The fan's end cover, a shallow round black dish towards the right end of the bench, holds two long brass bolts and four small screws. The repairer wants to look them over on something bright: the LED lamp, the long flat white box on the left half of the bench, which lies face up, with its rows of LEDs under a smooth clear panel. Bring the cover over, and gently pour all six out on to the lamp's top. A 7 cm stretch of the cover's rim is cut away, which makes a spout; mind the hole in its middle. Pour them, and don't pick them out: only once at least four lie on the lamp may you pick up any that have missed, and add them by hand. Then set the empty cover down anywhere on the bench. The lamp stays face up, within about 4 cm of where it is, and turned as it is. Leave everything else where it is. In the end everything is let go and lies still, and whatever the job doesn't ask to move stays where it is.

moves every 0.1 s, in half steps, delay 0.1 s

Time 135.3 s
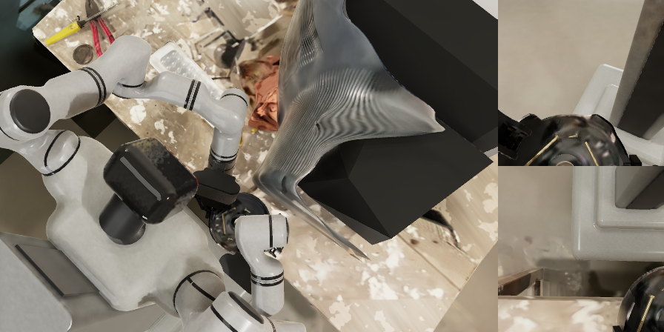C579 R507822269500600500425500566005e508761222 L476824284481582446405500533003e442745345

R503498503501502499517
hold
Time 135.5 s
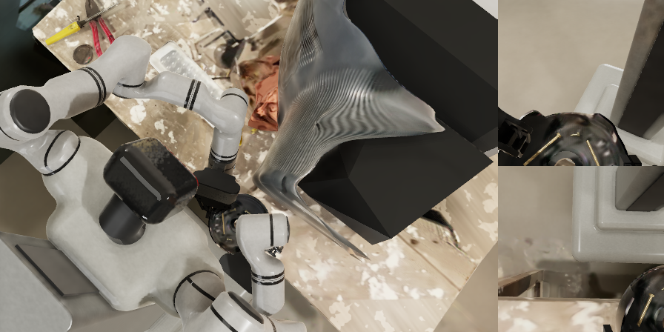C579 R507822269500600500425500566024e508761223 L476824285481582446405500533003e442745345

hold
hold
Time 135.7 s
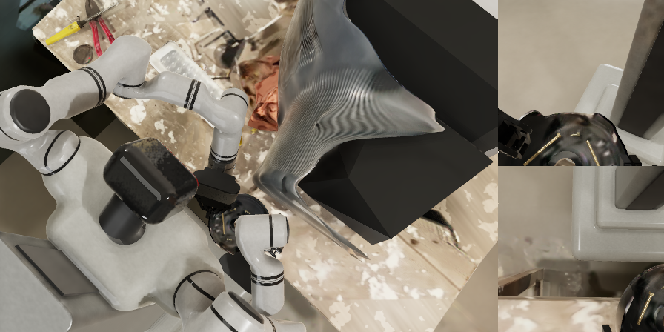C579 R507822269500600500425500566025e508761223 L476824285481582446405500533003e442745345

hold
R501484501503500503500
R501466501504500504500
R504460502505498506507e540488502
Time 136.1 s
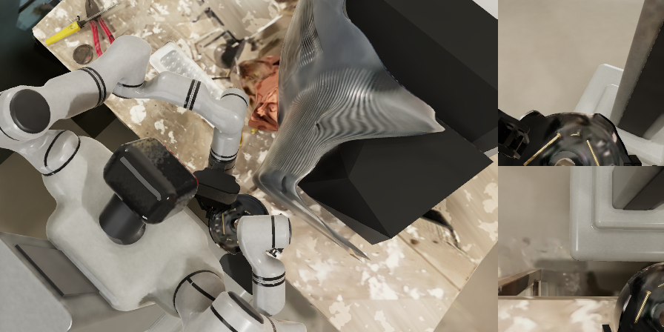C579 R507819270499600501425498566025e509761223 L476824285481582446405500533003e442745345

R503460503507498507507e548484497
R507476499
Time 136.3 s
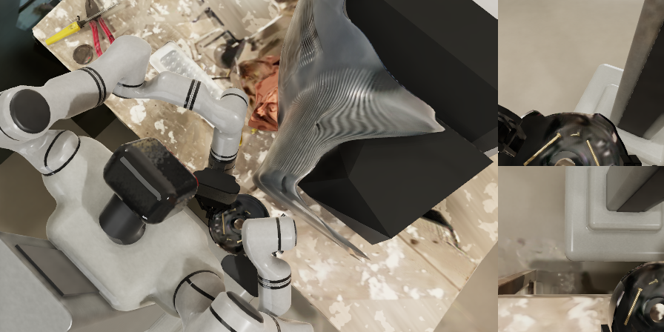C579 R506815270496600504425494566029e512760223 L476824285481582446405500533003e442745345

R503492497
hold
